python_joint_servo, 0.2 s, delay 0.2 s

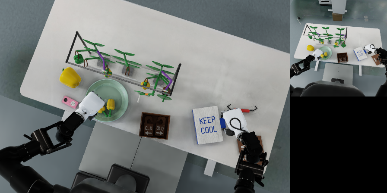R joints 61 -32 -12 32 -90 -7 37, 477 -311 38, -19 36 -91, 88 47 0, 46, tips -27 110 188, -31 177 207, -38 125 157, -59 130 148, -79 136 140. L joints -10 41 -48 -108 126 -23 22, 342 234 62, -5 -17 -98, 97 -26 0, 49, tips 9 107 197, 10 189 202, 23 127 151, 45 133 146, 66 138 140. Camera 279 -9 1560, 12 5 -99, 35 -94 0
right.servo_j([1.067, -0.560, -0.207, 0.561, -1.567, -0.125, 0.638])
right.gripper.move(0.046)
right.move_thumb(-0.027, 0.110, 0.188)
right.move_index(-0.031, 0.177, 0.207)
right.move_middle(-0.038, 0.125, 0.157)
right.move_ring(-0.059, 0.130, 0.148)
right.move_little(-0.079, 0.136, 0.140)
left.servo_j([-0.167, 0.709, -0.845, -1.888, 2.205, -0.405, 0.389])
left.gripper.move(0.049)
left.move_thumb(0.009, 0.107, 0.197)
left.move_index(0.010, 0.189, 0.202)
left.move_middle(0.023, 0.127, 0.151)
left.move_ring(0.045, 0.133, 0.146)
left.move_little(0.066, 0.138, 0.140)

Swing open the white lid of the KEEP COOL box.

right.servo_j([1.185, -0.720, -0.216, 0.866, -1.589, -0.039, 0.506])
right.gripper.move(0.031)
right.move_thumb(-0.027, 0.110, 0.189)
left.gripper.move(0.055)
left.move_thumb(0.009, 0.108, 0.197)
